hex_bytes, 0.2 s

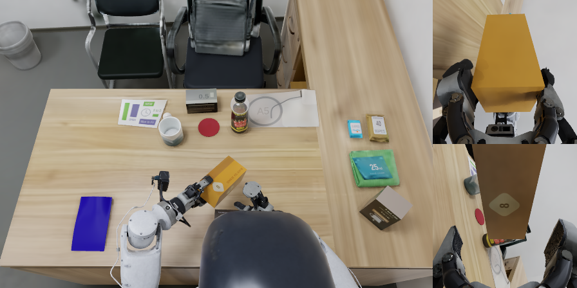R 53 1012 348, -76 -5 65, 25 -94 22, 110. L -52 986 363, 69 33 64, 25 -94 22, 73. Camera 1214, -2 89 46, 100 2 0

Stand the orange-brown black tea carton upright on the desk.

7EF8148B781F81081D1677FC7FF804800800800BAF
